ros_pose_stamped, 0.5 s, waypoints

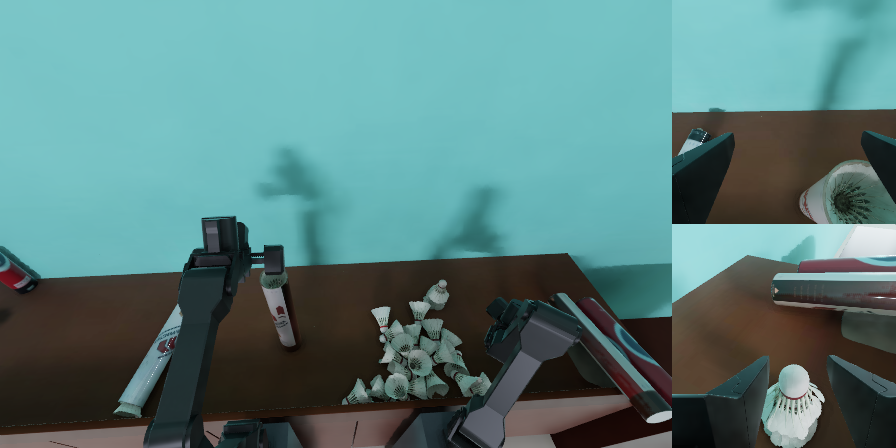R 284 -546 134, 39 -80 -47, -90 -44 0, 40. L 351 237 443, 77 3 -64, 1 -100 -2, 86. Camera -89 48 983, 70 -3 -71, -5 -100 -1
right_pose: {position: {x: 0.2845, y: -0.5464, z: 0.1339}, orientation: {x: 0.726, y: -0.455, z: 0.437, w: 0.274}}
right_gripper: {position: 0.0398}
left_pose: {position: {x: 0.3511, y: 0.2369, z: 0.4428}, orientation: {x: -0.905, y: -0.001, z: -0.425, w: 0.014}}
left_gripper: {position: 0.0860}

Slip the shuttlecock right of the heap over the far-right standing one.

right_pose: {position: {x: 0.2785, y: -0.5333, z: 0.1493}, orientation: {x: 0.754, y: -0.473, z: 0.385, w: 0.243}}
right_gripper: {position: 0.0402}
left_pose: {position: {x: 0.3511, y: 0.2369, z: 0.4426}, orientation: {x: -0.905, y: -0.001, z: -0.426, w: 0.014}}
